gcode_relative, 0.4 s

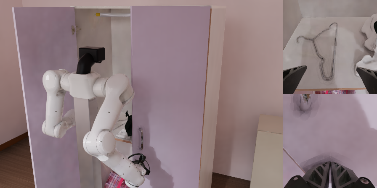R 168 -208 83, 89 38 -25, 26 -87 -41, 0. L 501 285 142, 85 0 -53, -1 -100 0, 77. Camera -1102 -877 944, 85 44 -29, 46 -89 0

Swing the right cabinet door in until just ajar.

T1 G91 G1 X53.3 Y58.8 Z-0.1 A-4.1 B-2.5 C2.1 S0.0
T2 G91 G1 X0.0 Y0.0 Z0.0 A0.0 B0.0 C0.0 S77.8
